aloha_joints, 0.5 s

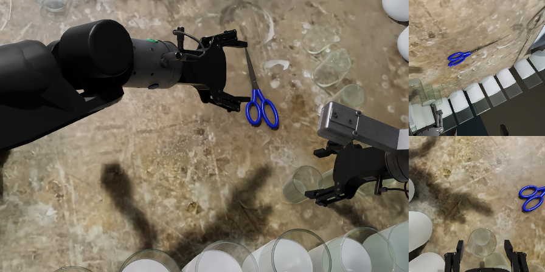R joints -18 103 -17 -99 49 8 42, 339 -381 104, 19 38 -91, 89 -46 0, 64. L joints -82 4 103 -65 126 -4 21, 474 -250 203, 15 -85 -50, 92 -6 38, 70. Camera 142 2 864, 33 -25 -91, -17 -96 21
[-1.428, 0.065, 1.806, -1.127, 2.196, -0.075, 0.364, 1.00, -0.322, 1.792, -0.300, -1.725, 0.854, 0.133, 0.740, 0.91]

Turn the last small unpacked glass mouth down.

[-1.428, 0.065, 1.806, -1.127, 2.196, -0.075, 0.364, 1.00, -0.466, 1.615, -0.098, -1.686, 0.688, 0.196, 0.784, 0.92]
